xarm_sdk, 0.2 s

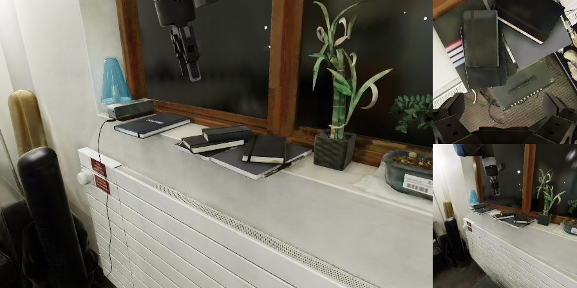R 635 -8 197, 16 -9 -98, -53 -85 0, 85. Camera 189 -481 271, 70 63 -34, 66 -75 -2
arm.set_servo_cartesian([634.9, -7.7, 197.4, -179.8, -10.7, -32.1])
arm.set_gripper_position(850)

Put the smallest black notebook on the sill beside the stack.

arm.set_servo_cartesian([691.7, -10.9, 164.5, -179.6, -11.7, -31.0])
